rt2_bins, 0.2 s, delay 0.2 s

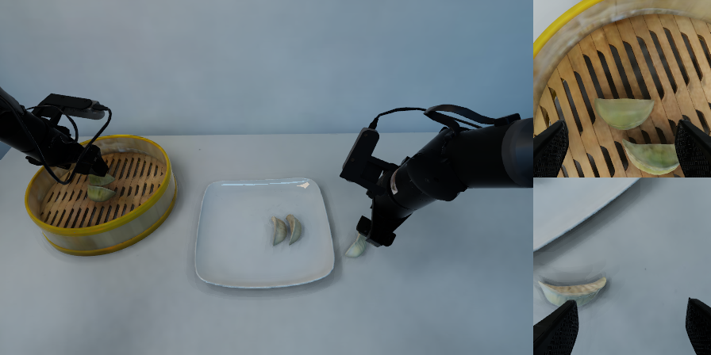R 337 -191 71, 44 5 -90, 78 -52 35, 74. L 460 338 82, 43 -13 -89, -30 -96 0, 74. Camera -27 -13 513, 72 0 -70, -1 -100 -2

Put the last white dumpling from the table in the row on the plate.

0 124 132 126 127 150 125 63 128 128 128 128 128 128 64
